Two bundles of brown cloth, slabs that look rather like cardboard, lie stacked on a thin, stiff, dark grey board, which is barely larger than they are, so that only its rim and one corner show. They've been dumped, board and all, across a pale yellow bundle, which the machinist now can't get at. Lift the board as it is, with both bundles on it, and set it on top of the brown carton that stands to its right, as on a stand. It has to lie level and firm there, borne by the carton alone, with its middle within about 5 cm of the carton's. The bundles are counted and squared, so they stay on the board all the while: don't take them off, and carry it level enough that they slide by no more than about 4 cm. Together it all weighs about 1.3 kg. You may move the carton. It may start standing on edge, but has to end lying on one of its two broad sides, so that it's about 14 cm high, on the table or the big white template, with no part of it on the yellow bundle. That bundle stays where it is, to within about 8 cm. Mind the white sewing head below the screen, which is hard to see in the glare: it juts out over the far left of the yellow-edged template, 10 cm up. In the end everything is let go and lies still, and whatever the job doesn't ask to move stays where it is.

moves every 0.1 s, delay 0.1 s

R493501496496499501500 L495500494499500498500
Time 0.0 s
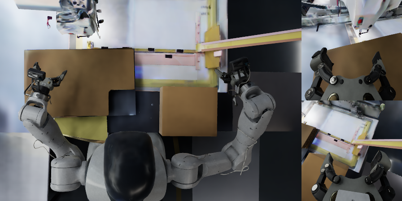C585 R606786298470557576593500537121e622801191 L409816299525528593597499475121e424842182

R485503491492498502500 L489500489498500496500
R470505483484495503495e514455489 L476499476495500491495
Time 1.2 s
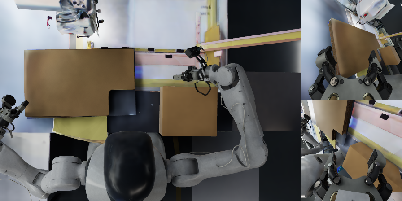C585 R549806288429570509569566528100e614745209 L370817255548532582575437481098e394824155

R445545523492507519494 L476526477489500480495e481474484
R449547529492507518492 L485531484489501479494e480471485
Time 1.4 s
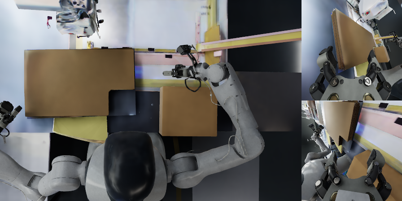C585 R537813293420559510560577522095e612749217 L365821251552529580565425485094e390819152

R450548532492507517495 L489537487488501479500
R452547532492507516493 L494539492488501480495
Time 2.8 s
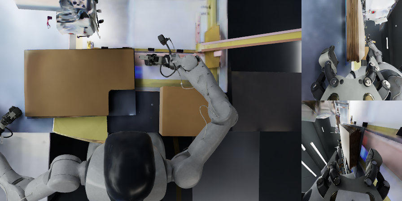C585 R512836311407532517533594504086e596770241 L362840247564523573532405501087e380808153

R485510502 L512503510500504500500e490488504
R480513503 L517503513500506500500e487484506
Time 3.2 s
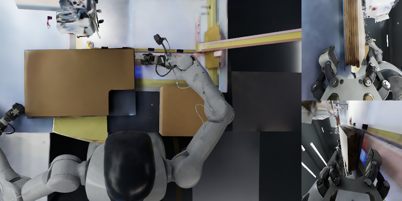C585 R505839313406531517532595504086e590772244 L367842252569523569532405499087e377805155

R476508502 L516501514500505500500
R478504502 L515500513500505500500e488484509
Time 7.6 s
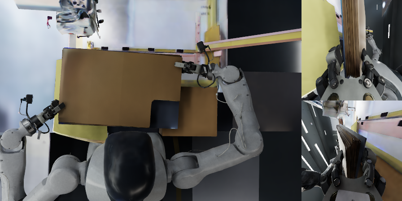C585 R559808296408532524533594502059e619756209 L429807252578524558533406494055e381789137

R564495479501508501500 L558498506501509499500
R560496477501509502500 L552498509500510500500
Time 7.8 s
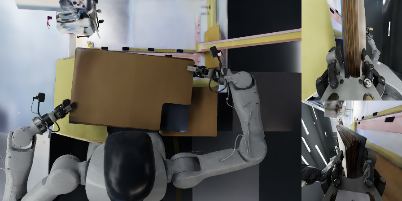C585 R572808291410533529534594500059e623761199 L441807254581524554533406493055e377789142

R547495480502509502500 L541498511501509500500
R536493484502508502500e506591457 L532498511501509500500e479497541
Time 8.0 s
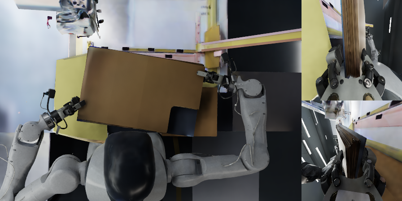C585 R583809286412535533535593496058e626772190 L450807256584524549532406490055e372788150

R530489486504508504500e494596466 L527498515500509500500
R532485483506510507500 L529497518501510499500
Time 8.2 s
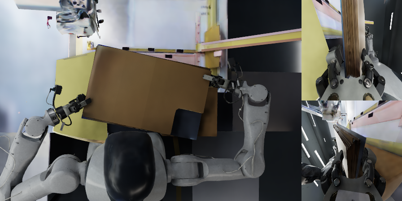C585 R590808283414535538536593496058e626787183 L455806260587524544531406489055e368786160

R534493474502512504500 L531500523501512500500
R536498468501513502500 L534501528500513501500
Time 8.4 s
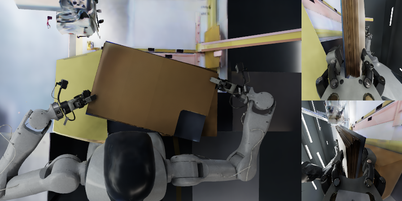C585 R597807278417533546534594494057e623799176 L461806264590522537529405486055e364778175

R535499464501514503500 L536501532500515501500
R533499462501514502504e484516456 L537502534500516502500
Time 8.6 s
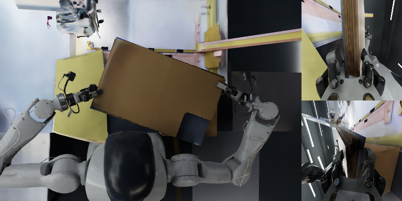C585 R605807272423532555532594491057e620805169 L468805271594521528527405483054e365765194

R532500455501516502500e480511449 L543505538500518503500
R533501449499519501500 L549505541500520502500
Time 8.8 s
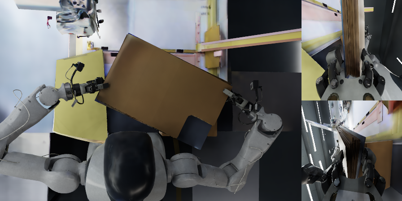C585 R613806263429531564531594488057e616809160 L477805279596523516526405480054e373755214

R532504442499520501500 L556506537500520501500
R530505437500520501500 L561506533501521500500
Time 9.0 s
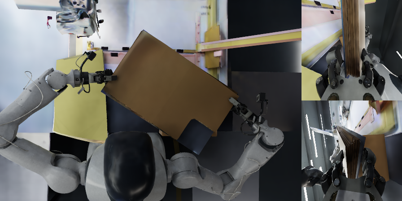C585 R620807252439531573528594483056e609812150 L487807287597523502523406477054e386753230

R526508434500518501500e458499446 L561508519501519500500
R523509433500516501500e461462433 L559509509501516500500
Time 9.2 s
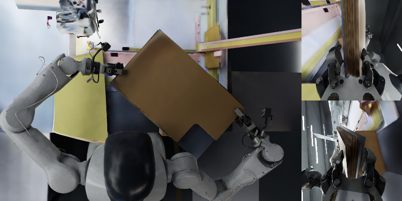C585 R626808239450530581526595481056e601811139 L500808292596524488520406473054e398756241

R517513438499512501500 L550511496500513500500
R513517442496510501500 L543511489501510499500
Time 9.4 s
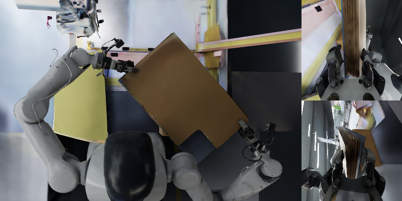C585 R630810226458529586524595479056e594803128 L510811291595524479518406471054e408760247

R509516458498507501500e479470475 L530510487500507499500
R506515470498504501500 L521509489500505499500e521501507
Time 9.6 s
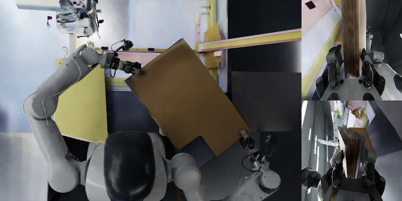C585 R633813217463530588523595477056e589797122 L516814289594524474516406471054e413762250

R501511485 L512506494e515498504
R500508494e499483495 L506504497
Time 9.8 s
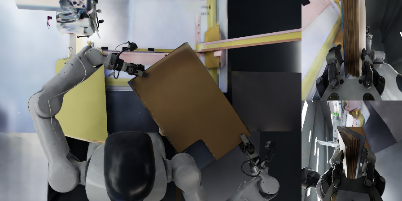C585 R634815213464531588522594476056e588795120 L518816287593524472515406471054e416763251

R498504499e501483496 L503500499
R497503498 L502499499
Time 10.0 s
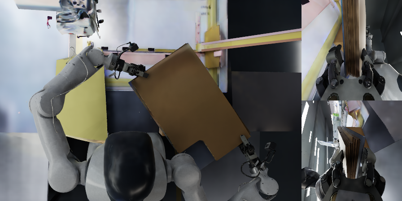C585 R634816213464530588522595476056e588793119 L518816287593524472515406471054e417763251

R498501500 L502498499
R498501500 L502498499
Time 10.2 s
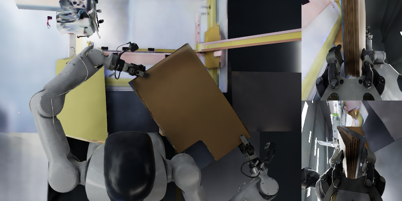C585 R634816213464531588522595476056e588792119 L519816287593524472515406471054e417763251

R498501500 L502499499
R498501500 L502499499
R498500500 L502499498
L502499498
L501499498
R498500501 L501498498
R498500501 L501498498
L502499498
L502499498
R498501500500500501540 L501499498500501500540
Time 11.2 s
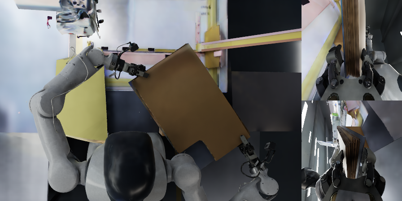C585 R634816213464531588522594476056e588792119 L519816287593524473515406471054e417763251

R498501500500500501540 L501500498500501500540
R500502500500500500529e502487498 L500502500501500500531
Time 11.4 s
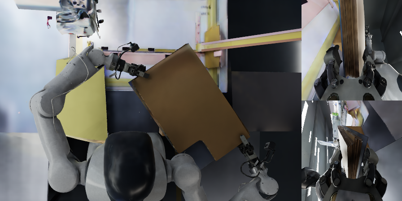C585 R633816213463530588522595477086e588791119 L519815287593523472514406470085e417763251

R501503499499501500510e502485498 L499504501500500500512
R506504493498502501500 L495503505500497501500
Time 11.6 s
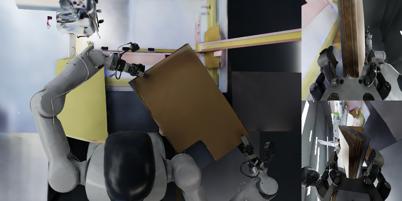C585 R633816214463530588522595477095e588790119 L519815287593523472514406470095e417763251

R510501488 L492501511500494501500e497493498
R521499478499505500500 L484499521500490501500
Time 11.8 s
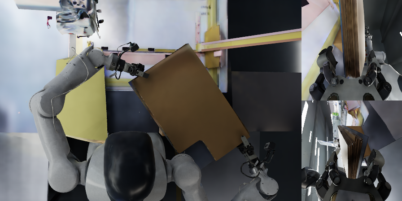C585 R634816211464530588521595476096e588788119 L518815289594523476515406471097e416762251

R528497471499508500500e499488497 L479499529500486501500
R524498475500507500500e499487498 L482499524500488500500
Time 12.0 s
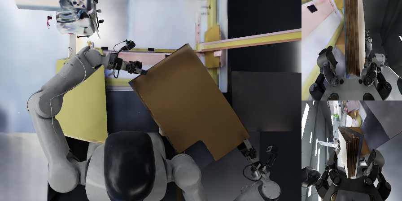C585 R639815206468530590521595476096e588786118 L515815295596523485519406472097e414760250

R517501481499505500500 L487499515500492500500
R509502490 L494501507500496501500
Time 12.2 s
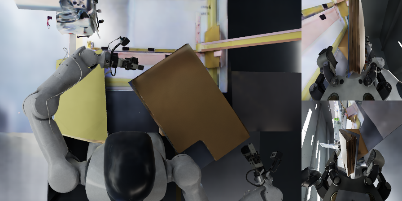C585 R642815203470530591520595475096e588785118 L512814298597523491520406474097e412759249

R504501496 L497501503
R502501498 L499501501
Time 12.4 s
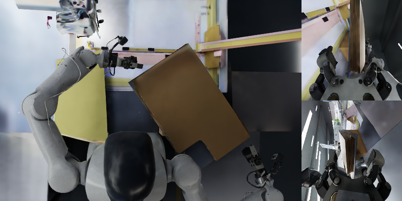C585 R643815202471530591520595475096e588785118 L512814298597523492520406474097e411759249

R502501498 L498502501
R502501498 L498502501
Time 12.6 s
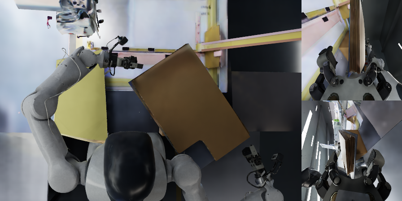C585 R643815202471530591520595475096e588785118 L512814298597523492520406474097e411759249

R502501499 L498502501
hold
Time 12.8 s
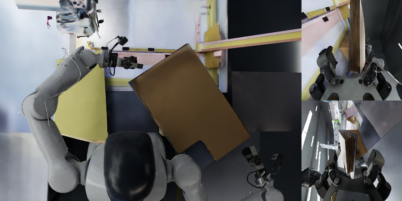C585 R643815202471530591520595475096e588785118 L512815299597524492521406474097e411759249

hold
hold
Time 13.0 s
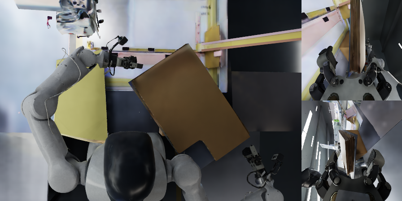C585 R643815202471530591520595475096e588785118 L512815299597524492521406474097e411759249

hold
hold
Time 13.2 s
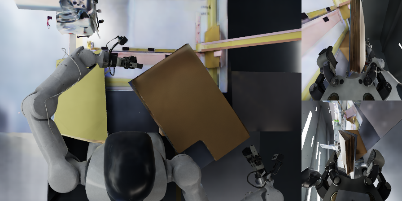C585 R643815202472530591520595475096e588785118 L511815299597524492521406474097e411759249

hold
hold
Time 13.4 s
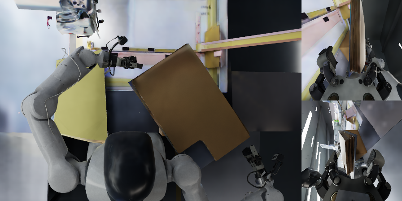C585 R643815202472530591520595475096e588785118 L511815299597524492521406474097e411759249

hold
hold
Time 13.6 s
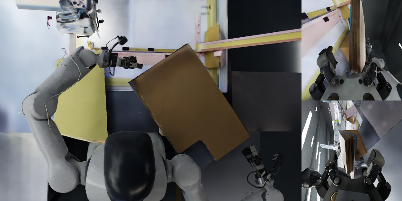C585 R643815202472530591520595475096e588785118 L511815299597524492521406474097e411759249

done
